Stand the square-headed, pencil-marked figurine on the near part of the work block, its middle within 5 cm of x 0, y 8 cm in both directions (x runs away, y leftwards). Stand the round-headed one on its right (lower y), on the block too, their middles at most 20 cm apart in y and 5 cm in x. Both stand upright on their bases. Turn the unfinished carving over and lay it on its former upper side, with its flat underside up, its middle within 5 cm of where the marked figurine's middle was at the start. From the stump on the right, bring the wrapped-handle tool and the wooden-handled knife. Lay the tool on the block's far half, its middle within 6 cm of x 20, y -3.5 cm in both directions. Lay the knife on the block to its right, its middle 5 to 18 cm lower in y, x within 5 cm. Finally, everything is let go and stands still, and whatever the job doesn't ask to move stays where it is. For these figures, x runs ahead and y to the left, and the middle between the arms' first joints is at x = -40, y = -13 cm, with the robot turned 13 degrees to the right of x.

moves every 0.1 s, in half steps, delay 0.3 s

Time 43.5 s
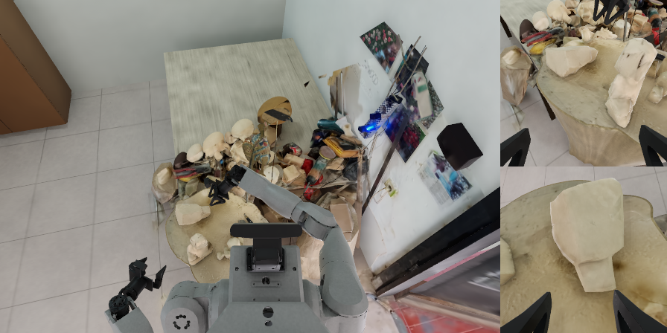C556 R451833428432569474485521597049e571792371 L403811346535542583592501461089e455809221

R677530475506550499500e657558372
R682534471507550501500e653550361
R686532470507550501500e646538353
R688538466507550498500e637528348
R690542465505552497500e629518345
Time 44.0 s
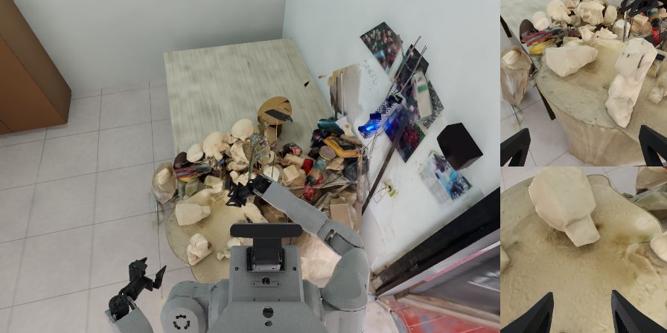C556 R474830426426567502517516597048e596802354 L403811346535542583592501461089e455809221

R692548462505552494500e624506343
R693552457506552492500e616496342
R696558454503554490500e609486341
R698562451503554487500e602476344
R701568448501556486500e594470350
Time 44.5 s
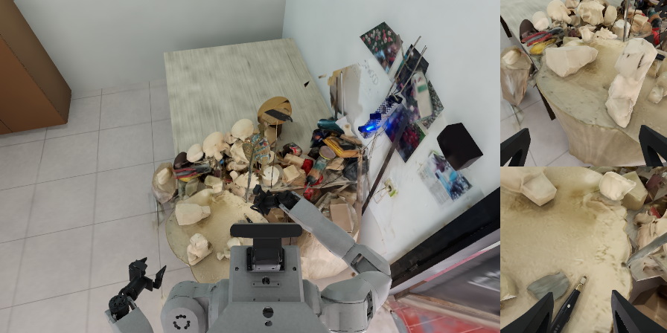C556 R509836423432566531549510587048e620807328 L403811346535542583592501461089e455809221

R700574445499556482500e588462355
R701582441496558479500e577460362
R701588438495558478500e568458370
R699592437493556477500e558458380
R697596437492556475500e548460389
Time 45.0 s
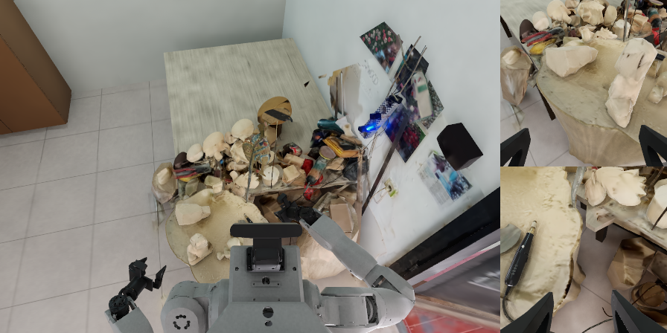C556 R536844419447569549572505570048e633805307 L403811346535542583592501461089e455809221

R690600439492556475500e536468401
R680602442493554477500e522476412
R652598448495548481500e509490428
R627594456494540485500e497500443
R576576469495526491500
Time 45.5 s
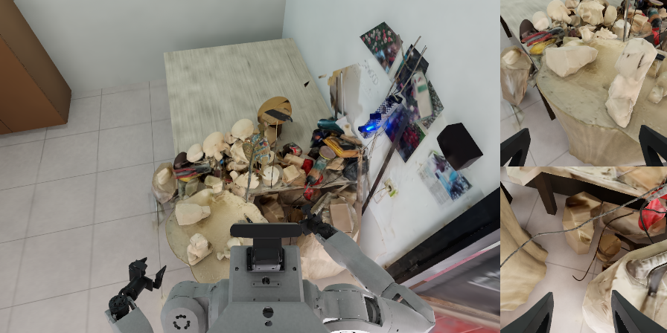C556 R570859411477575562591495540048e641800289 L403811346535542583592501461089e455809221

R544552487500518497500
R523528500503512500500
R521522499501510498500
R510512500
R502504501
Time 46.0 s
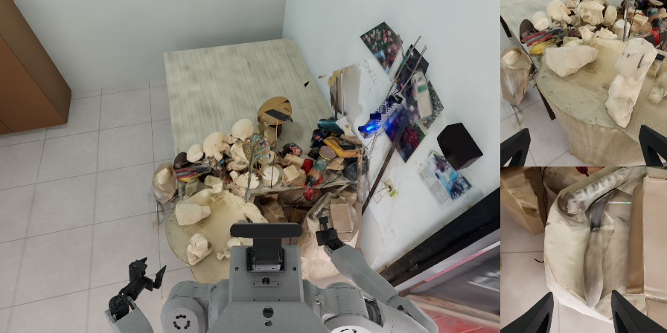C556 R594877404502578563598486514048e640800279 L403811346535542583592501461089e455809221

hold
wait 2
R500514513
R502530527
R503542538
R502538548
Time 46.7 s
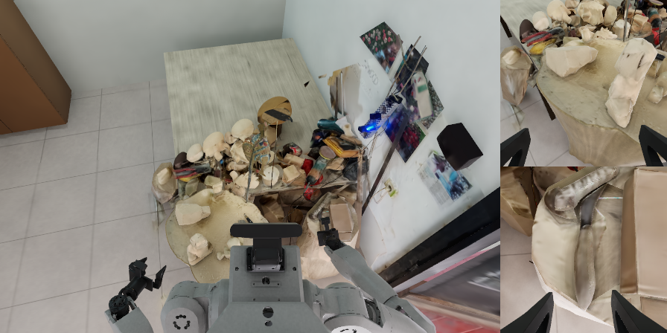C556 R596879405505578563598485511048e638802279 L403811346535542583592501461089e455809221

R502540548
R502540545
R500532536
R500522528
R499510517501498498460
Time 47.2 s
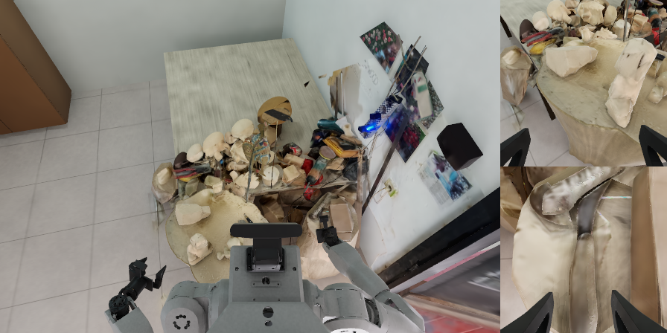C556 R597890413505578563598485511048e633807285 L403811346535542583592501461089e455809221

R499504507500498500460
R500502500500500500468
R502500501500500500475
R500500500500500500475
R500500500500500500475
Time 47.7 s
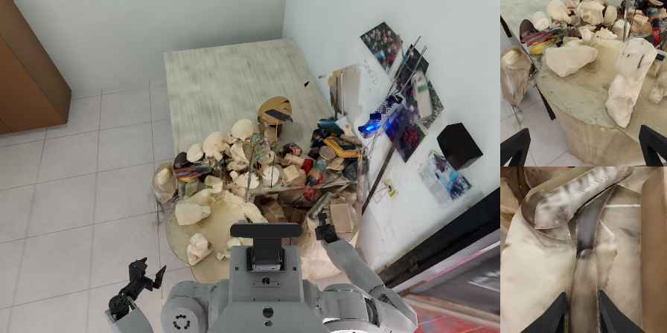C556 R597894418505577563598485512027e630810290 L403811346535542583592501461089e455809221

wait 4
R500480500
R500458500
R494428498
R497410495503498500490
R487404484504496501490
R477410471504494501490
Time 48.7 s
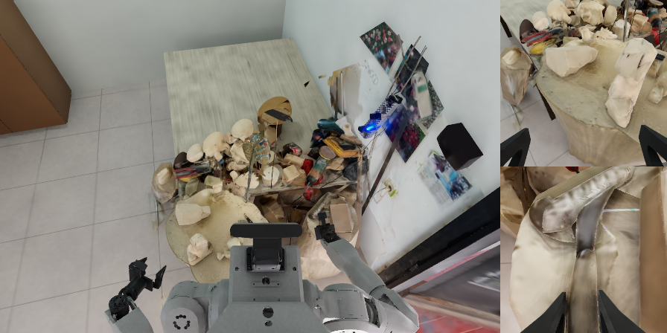C556 R596890417504578563598485512026e632808288 L403811346535542583592501461089e455809221

R459428452503492503490
R447438442505490504490
R426440436508488506490
R410436436509486508490
R396436450511486509490
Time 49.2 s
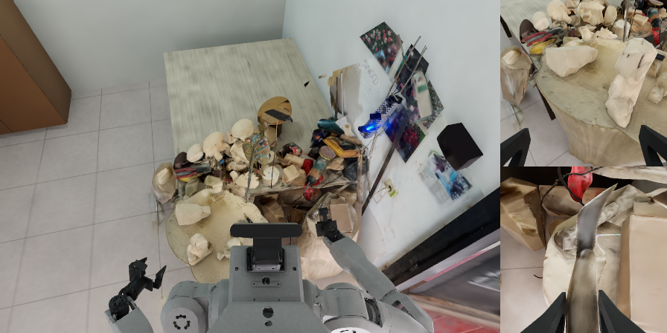C556 R591867413501574567598486514026e639802283 L403811346535542583592501461089e455809221

R389438462511488509490
R383442483514488508490
R372446490514486511490
R372450503512488510490
R373450511514490508490
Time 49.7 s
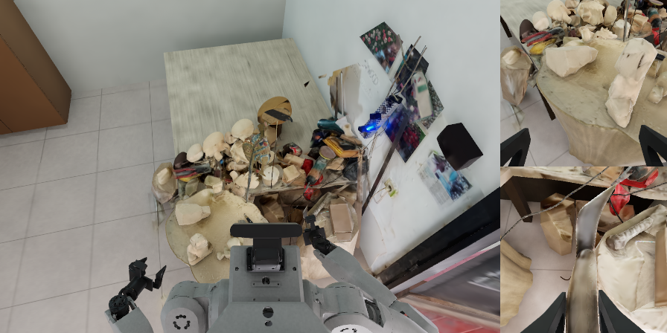C556 R565852399488568573596490525026e638802276 L403811346535542583592501461089e455809221

R372452523511490509490
R372456528507488508490
R375462541503488505490
R378466550500490503490
R380474560496490502490
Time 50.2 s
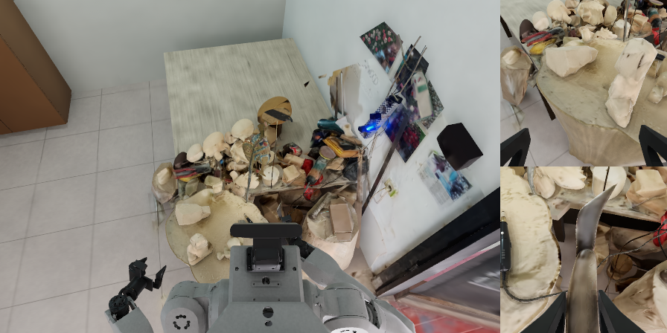C556 R536844399477561575594495534026e625813282 L403811346535542583592501461089e455809221

R378476566493490502490e406534611
R380480573487490500490e406522624
R382486580483488496490e399512632
R390492586484490495490e399502629
R385492582485490496490e401492626
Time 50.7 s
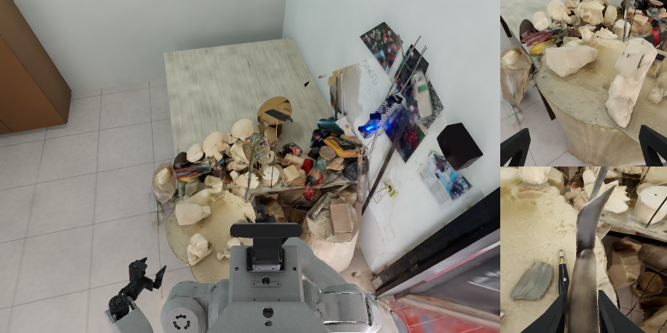C556 R504840410468566568590498544026e601824303 L403811346535542583592501461089e455809221

R402512568487490497490e426482608
R422530558490494497490e449476592
R452552546494496498490
R472568539
R487580526
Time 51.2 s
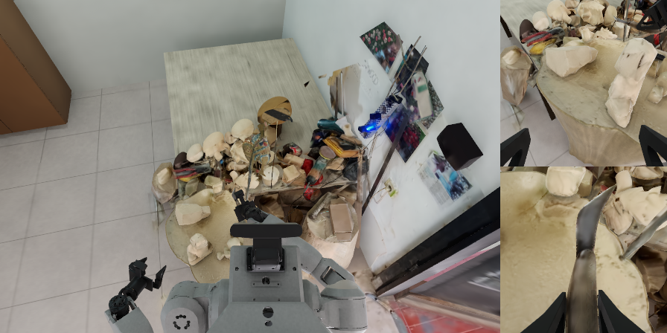C556 R482844426466575557587501550026e585824326 L403811346535542583592501461089e455809221

R492580514e506484531
R491554508e511482532
R499530514
R508508525
R506512512
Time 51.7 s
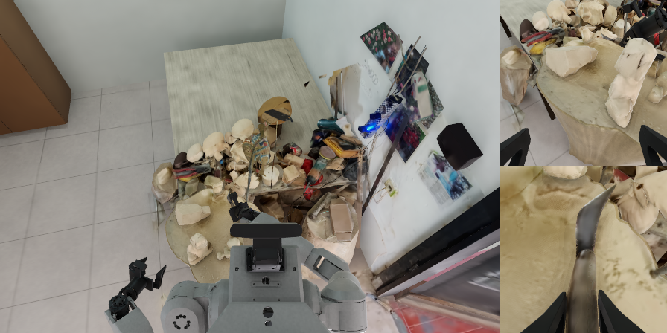C556 R476865428465577553585503552026e582820334 L403811346535542583592501461089e455809221

R500514500e509490515
R500512500e511488519
R502504504
R507500508
hold
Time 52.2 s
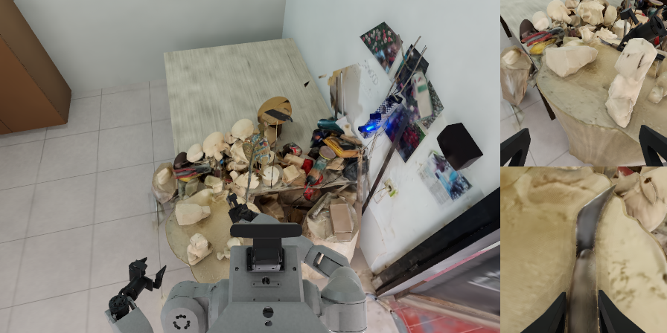C556 R477868431466575556586501551026e583819338 L403811346535542583592501461089e455809221

hold
hold
hold
hold
R500500500498500499519
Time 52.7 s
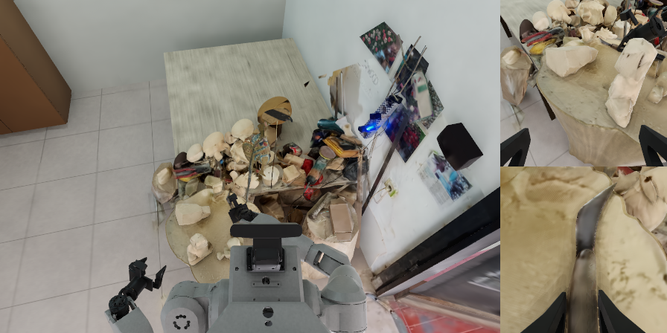C556 R477868432466576556586501551026e584818339 L403811346535542583592501461089e455809221

R500500500498500499519
R498498499500500500517
hold
hold
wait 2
R505480494502500501500
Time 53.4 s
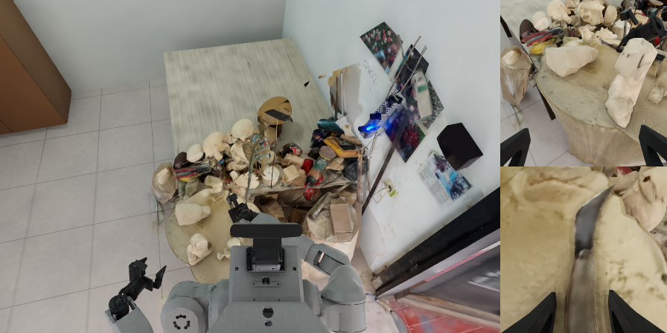C556 R478868432466576556586501551043e585818338 L403811346535542583592501461089e455809221

R508460486505500504500
R516438480508500506500
R523434472511500506500
R533448472509504505506e552494483
R540462476509508505506e549496480
R563470479511516506500
R582478474512522507500
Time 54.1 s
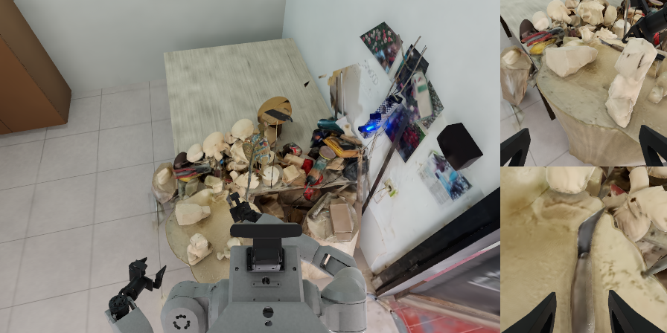C556 R481853428463570562587502550045e592818334 L403811346535542583592501461089e455809221

R608486464512530507500
R625488462512534507500e561514392
R634496464509536508500e554514384
R644502464507540508500e549508381
R652514463502542507500e547504381
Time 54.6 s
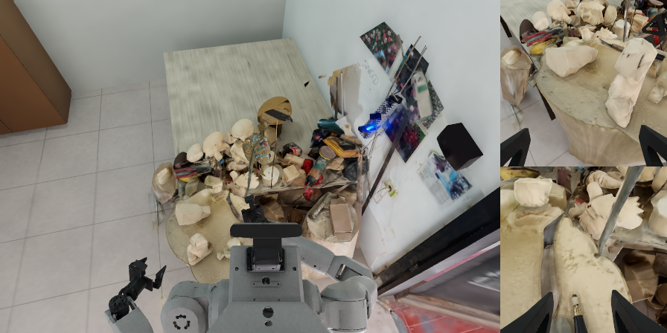C556 R499846424472561574594502533048e604818324 L403811346535542583592501461089e455809221

R663522466501544506500e541500384
R666534472496544505500e531498391
R664544475492542504500e519500400
R658552478486542504500e504502411
R650558482483542505500e493506425
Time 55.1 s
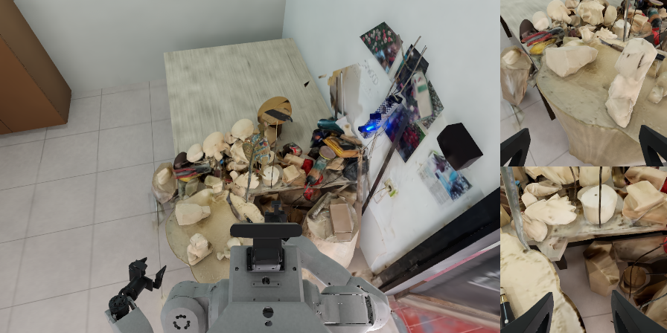C556 R530845420493556582600507504048e613820302 L403811346535542583592501461089e455809221

R630564491483538505500
R611570499484536507500
R601568522485538509500e430534488
R601568537485540506500e403544506
R571580546482538509500e385548531
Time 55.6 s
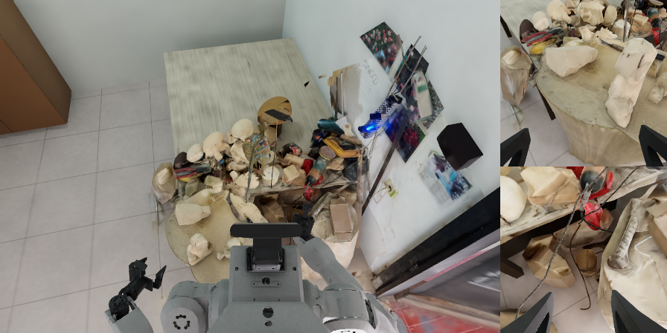C556 R570859418520566572593509466048e611822286 L403811346535542583592501461089e455809221

R550588550481536511500e385542554
R530572555487528510500e396532563
R516554557490522510500e407522564
R499534540494514508500
R492520527496508505500
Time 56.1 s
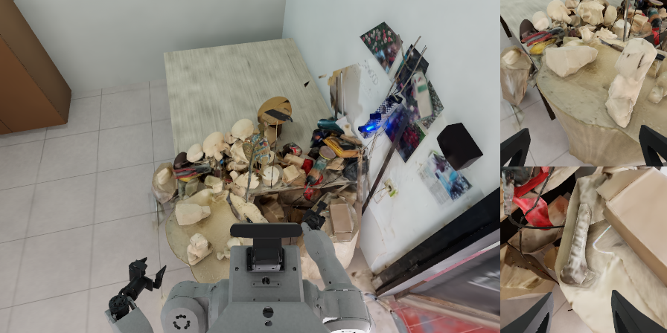C556 R589875428536575556579508439048e595828291 L403811346535542583592501461089e455809221

R494508513e463506514
R502506504e472504503
R497504497
R487506497
R495504496
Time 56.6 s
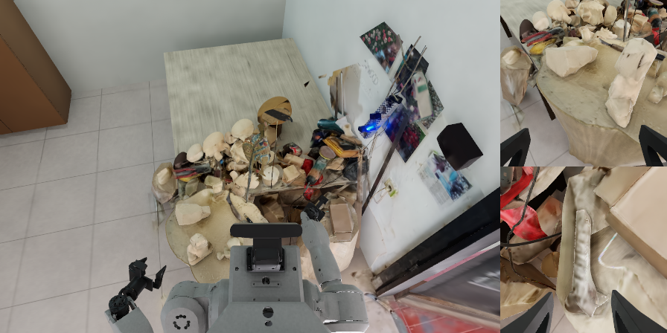C556 R591878436538577551573508433048e583831300 L403811346535542583592501461089e455809221

hold
hold
hold
hold
hold
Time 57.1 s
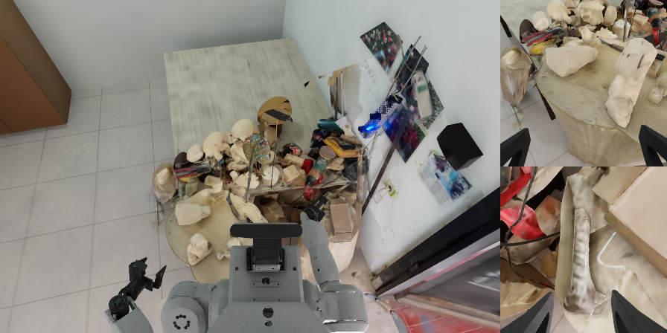C556 R590879435538577551574508433048e581831300 L403811346535542583592501461089e455809221

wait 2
R507518513
R514534524
R523546529e471500530
R524542537e463500537
R515544535
R509546533
R520532526
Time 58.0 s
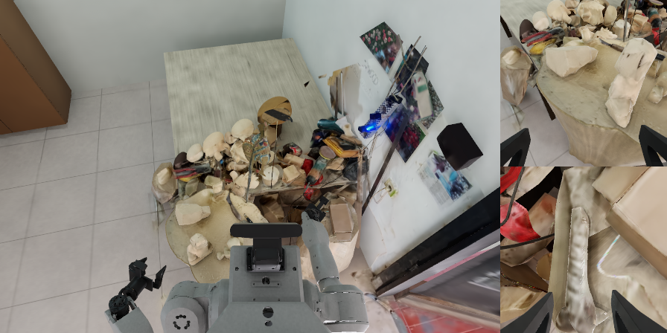C556 R594887439538577551574507433048e579831304 L403811346535542583592501461089e455809221

R518522522e480496528
R512510514501502498460e480498515
R501504506500502500460
R493500502500500500467
R501500498500502500479
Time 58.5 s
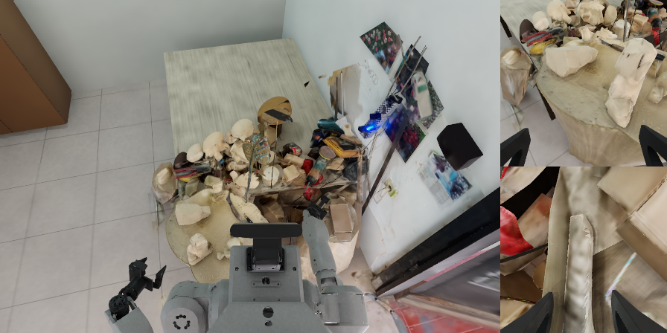C556 R597895445537577551574508433041e576830311 L403811346535542583592501461089e455809221

R503500500500502500479
R503500500500500500479
hold
hold
hold
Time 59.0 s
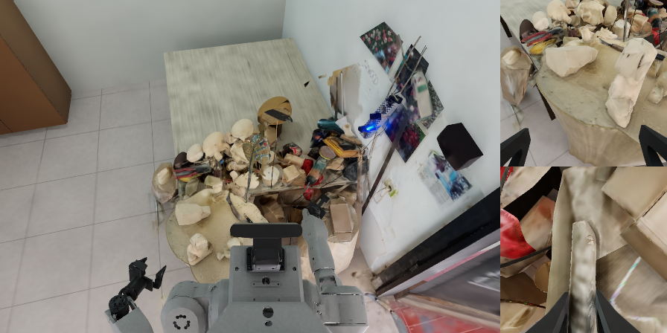C556 R596895446538577551574508433022e575830312 L403811346535542583592501461089e455809221

hold
R498480499
R498458496
R498438480503494500490
R493428467506488499490e491512441
R493428433507482498490e495514404
R491436406506478499490
R461438395507470501490
R462430390508466499490e543494360
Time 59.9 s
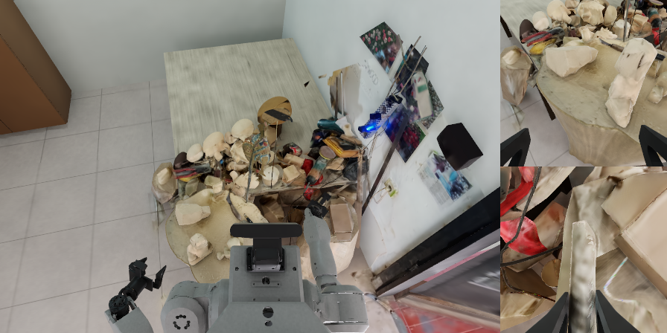C556 R596882442535576555577510437022e575831303 L403811346535542583592501461089e455809221

R448424402511464499490e546486373
R429420410513462500490e553478383
R408422429513462500490e551478410
R396430447513464500490
R392438475513468500490
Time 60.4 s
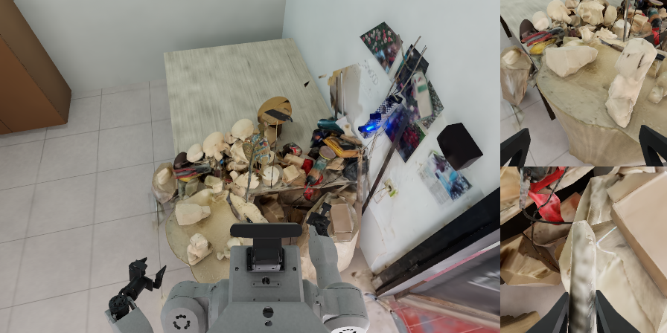C556 R584865419516571568591516461022e582831276 L403811346535542583592501461089e455809221

R389440488514470501490
R384444497513470503490
R385444503513472503490e523500526
R386450511512472502490e521502545
R384454517509470502490
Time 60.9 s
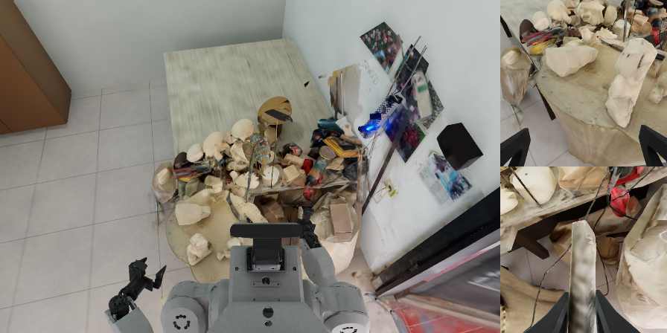C556 R555851410493564576597521492022e590828267 L403811346535542583592501461089e455809221

R382464523506468502490
R378472528504468501490
R377484532501468498490
R377492535498468499490e493504607
R379498542496468499490e495498621
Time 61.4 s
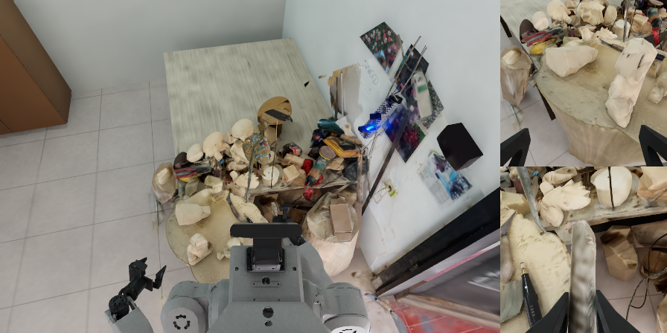C556 R527843412472560575596523517022e591829277 L403811346535542583592501461089e455809221

R379506549494464498490e487492631
R374516555493462497490e476488642
R364522558490460497490e467480653
R351522558487458497490e455470664
R342526560487456497490e445456677
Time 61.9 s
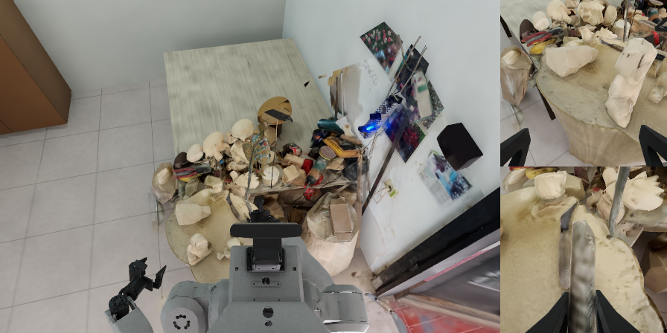C556 R497845419453564561587524543022e588829302 L403811346535542583592501461089e455809221

R343530564487456497490e440446677
R345536565487456494490e431436678
R360544562488462496490e430434664
R373550560491466495490e430432649
R403550553495476496490e439442618
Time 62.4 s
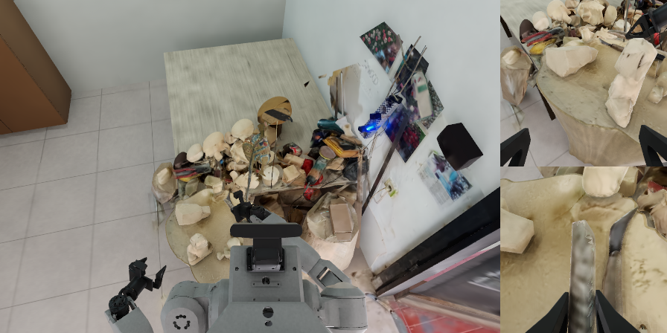C556 R475851426442568544576527559022e582825324 L403811346535542583592501461089e455809221

R431546547497486497490e453454588
R464530535500494497490e472468554
R490512522
R497502507
R500514500
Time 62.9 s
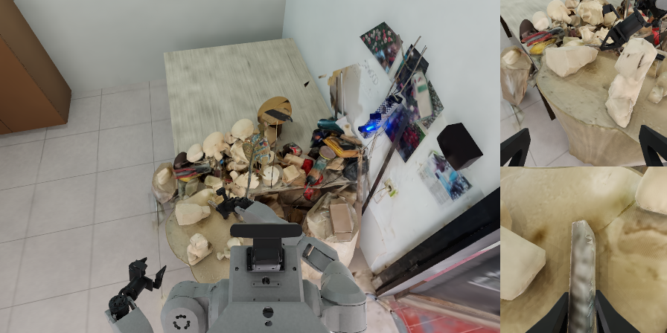C556 R455863433437572529566530569022e572816345 L403811346535542583592501461089e455809221

R498510499e508494509
R498504499e508494509
hold
hold
hold
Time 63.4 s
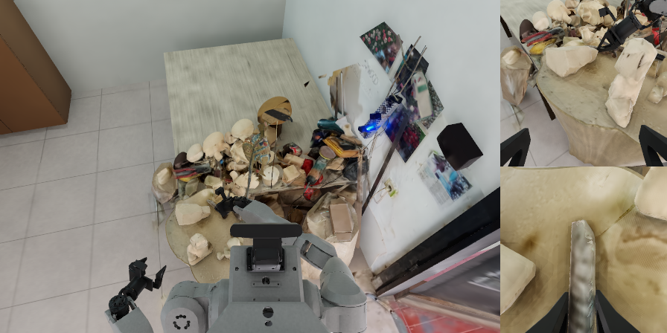C556 R454865434437572530566529569022e571814348 L403811346535542583592501461089e455809221

R500500500500498500524
R500500500500500500524
R500498503502500501520
hold
hold
hold
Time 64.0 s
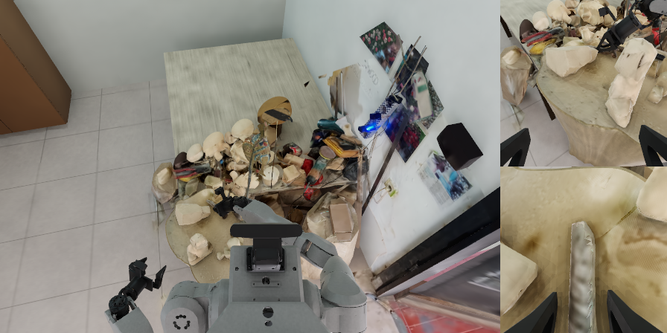C556 R454864434436571530566530569042e571814349 L403811346535542583592501461089e455809221

hold
R510484498
R518466497
R532444495
R541430497
R549432493503502500500e568480511
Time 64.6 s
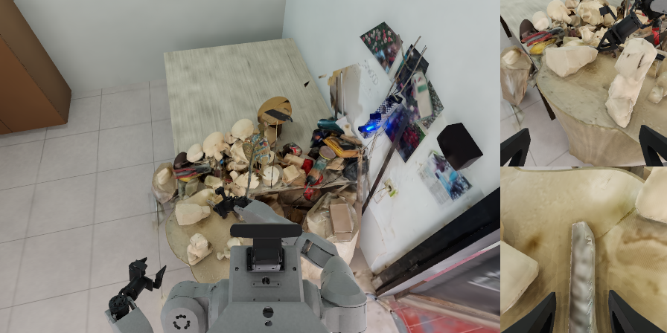C556 R455861434436571529565530570043e574813349 L403811346535542583592501461089e455809221

R551442487507502501500e577478510
R569450478514502501500
R584438485520508503500
R587450472519506502500
R583462464519506502500e603478467
